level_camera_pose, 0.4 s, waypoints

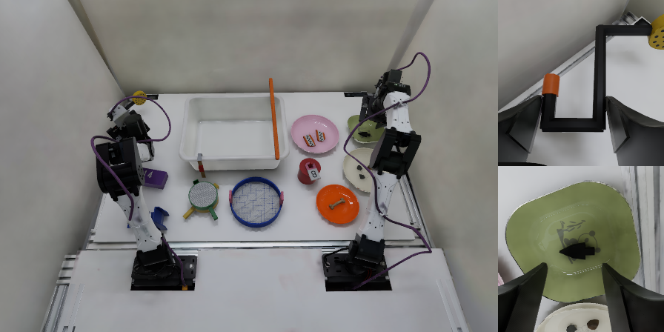R 486 892 747, 9 91 40, 97 0 -23, 60. L -476 878 700, -67 29 68, 67 -15 72, 70. Camera 959, 0 85 52, 100 0 0
R622723437509591540597500477060 L381719425433529568567485572070

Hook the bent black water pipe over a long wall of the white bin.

L381720425432529568567485573029
